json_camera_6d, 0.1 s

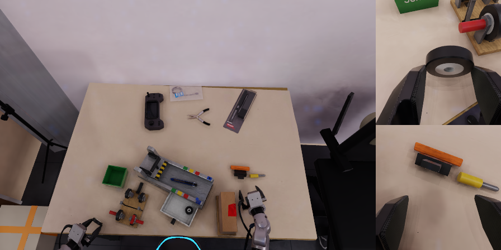R 266 287 1047, -13 -59 80, 96 -28 -6, 69. L -380 409 983, 46 -41 78, 85 45 -26, 45. Camera 1099, -1 -48 -88
{"right": {"position": [0.266, 0.287, 1.047], "rotation": [-0.261, -0.758, -0.598, 0.957, -0.285, -0.058], "gripper": 0.069}, "left": {"position": [-0.380, 0.409, 0.983], "rotation": [0.245, -0.790, -0.562, 0.852, 0.452, -0.264], "gripper": 0.045}}

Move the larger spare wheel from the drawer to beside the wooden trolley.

{"right": {"position": [0.262, 0.271, 1.033], "rotation": [-0.443, -0.685, -0.578, 0.886, -0.431, -0.169], "gripper": 0.028}, "left": {"position": [-0.386, 0.423, 0.995], "rotation": [0.256, -0.796, -0.549, 0.847, 0.459, -0.270], "gripper": 0.000}}
